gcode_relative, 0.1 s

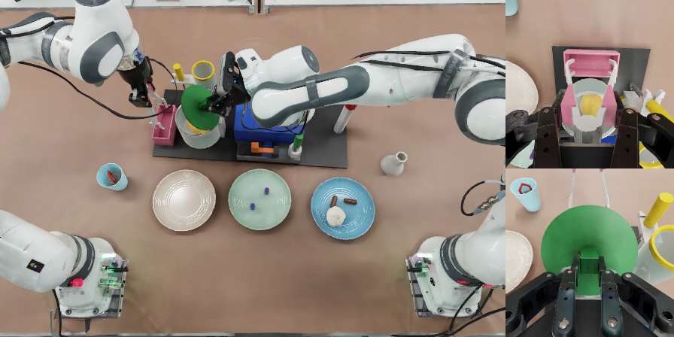R 432 164 189, 6 76 -65, 100 -7 1, 23. L 439 330 225, 1 1 -100, 100 -4 1, 49. Camera -81 26 1034, 34 1 -94, 0 -100 -1

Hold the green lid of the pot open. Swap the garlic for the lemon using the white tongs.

T1 G91 G1 X0.5 Y6.7 Z-4.3 A-1.9 B0.2 C-0.1 S0.0
T2 G91 G1 X0.0 Y0.0 Z0.0 A0.0 B0.0 C0.0 S48.8
